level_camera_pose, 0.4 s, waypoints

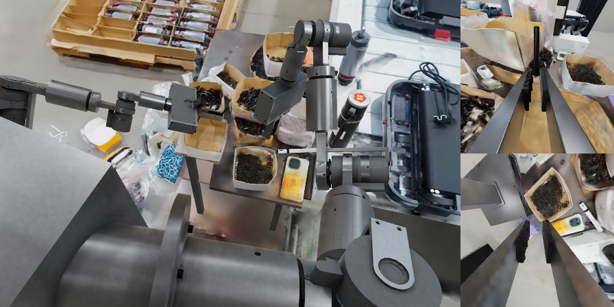R 106 833 583, -17 95 -24, 64 30 71, 17. L -46 960 739, 91 41 4, 7 -5 -100, 9. Camera 1079, -1 85 53, 100 1 0
R527708396483595476564530571017 L489740435591541504507495400009

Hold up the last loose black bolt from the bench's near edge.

L474738435595531496489523403004
